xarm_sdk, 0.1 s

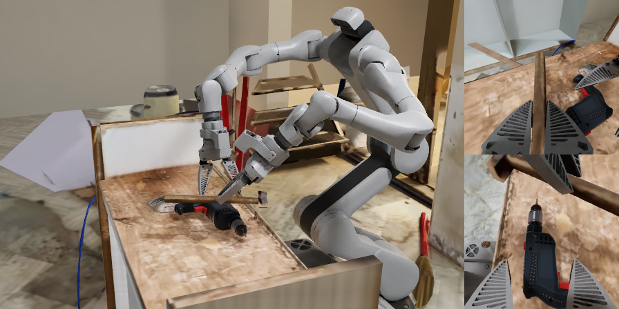R 541 164 100, -1 33 -94, 100 4 0, 118. L 581 305 158, 62 -30 -73, -43 -90 0, 26. Camera 1035 1703 828, -31 -89 -34, -95 33 0
right.set_servo_cartesian([541.2, 163.6, 100.2, 179.8, -19.4, 92.5])
right.set_gripper_position(838)
left.set_servo_cartesian([581.0, 305.0, 158.3, 179.8, -43.3, -25.5])
left.set_gripper_position(185)

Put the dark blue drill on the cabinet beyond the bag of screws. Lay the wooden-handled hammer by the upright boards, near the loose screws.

right.set_servo_cartesian([531.4, 151.8, 124.5, 179.9, -19.8, 92.1])
right.set_gripper_position(847)
left.set_servo_cartesian([587.8, 279.9, 160.3, 180.0, -44.0, -25.8])
left.set_gripper_position(0)
